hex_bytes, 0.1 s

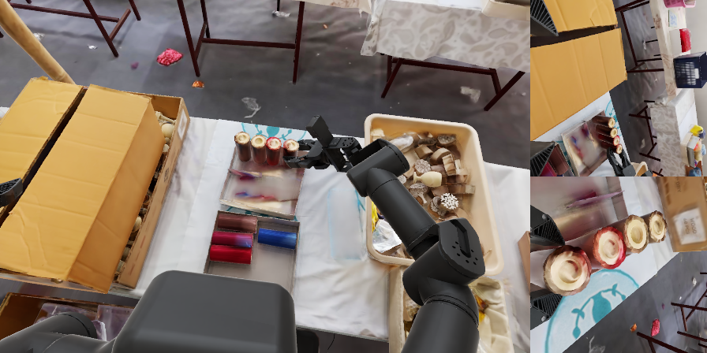R 86 852 514, -62 67 42, 56 0 83, 51. L -443 478 262, 46 58 67, 83 -1 -56, 108. Camera 923, 0 89 45, 100 0 0

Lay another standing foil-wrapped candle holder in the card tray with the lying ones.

8038007F6800800800C33800800800800800800000
